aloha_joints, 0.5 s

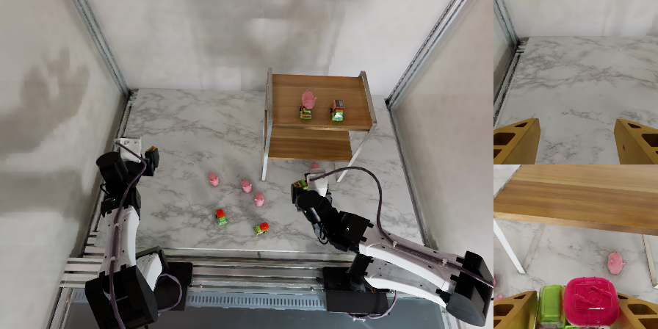R joints 58 57 33 -16 42 28, 246 -138 182, 87 10 -48, 13 -99 2, 47. L joints 22 56 31 2 20 9, 336 369 212, 93 -2 -36, -2 -100 0, 49. Camera -127 47 978, 48 0 -88, 3 -100 2
[0.384, 0.985, 0.549, 0.041, 0.351, 0.163, 0.53, 1.013, 0.992, 0.580, -0.277, 0.741, 0.482, 0.50]

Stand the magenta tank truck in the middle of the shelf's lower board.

[0.384, 0.985, 0.549, 0.041, 0.351, 0.163, 0.54, 0.799, 1.125, 0.688, -0.098, 0.696, 0.374, 0.39]
